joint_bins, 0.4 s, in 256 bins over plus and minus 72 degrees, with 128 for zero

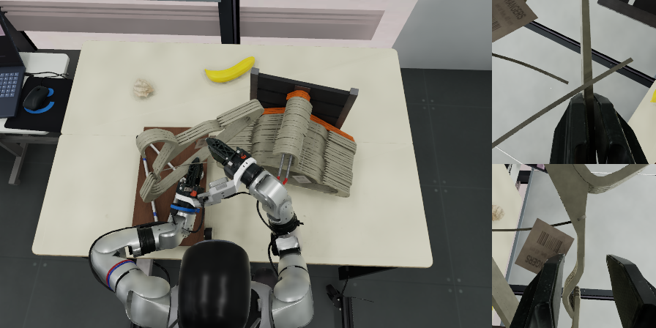R joints -54 -9 2 -23 -50 -7 67, 331 34 365, 62 78 -4, 1 4 100, 33. L joints -49 51 -74 -24 -4 39 59, 347 79 232, 91 -24 34, 22 -43 -88, 5. Camera -11 -45 1102, 38 0 -93, 1 -100 0

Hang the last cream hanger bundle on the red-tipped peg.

121 132 133 145 121 127 117 105 128 128 128 128 128 128 128 0
